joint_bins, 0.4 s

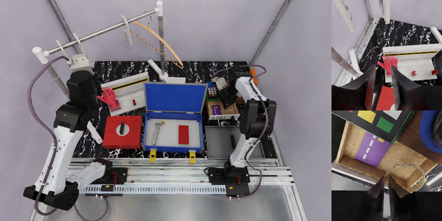R joints -3 109 86 -58 -6 -36, 363 -326 79, 15 9 -98, 55 -84 1, 5. L joints -17 57 78 -38 -33 -8, 294 315 381, 92 30 -25, 30 -95 -3, 24. Camera -171 12 947, 50 0 -86, 0 -100 0

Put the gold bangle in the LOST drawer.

128 131 114 146 127 128 0 128 128 128 128 128 128 72
